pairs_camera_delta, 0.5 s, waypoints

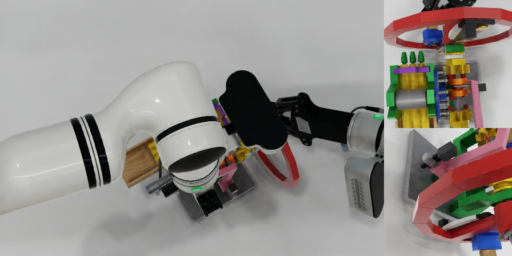R 131 -23 915, -78 -19 60, -31 -72 -62, 18. L 9 82 796, 5 26 96, 48 84 -25, 24. Camera 935, 0 -27 -96

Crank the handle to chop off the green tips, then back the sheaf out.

R: position x=+20 y=+35 z=-2 rotation rx=-0.6 ry=-0.1 rz=+0.3 grip=-18 | L: grip=-24
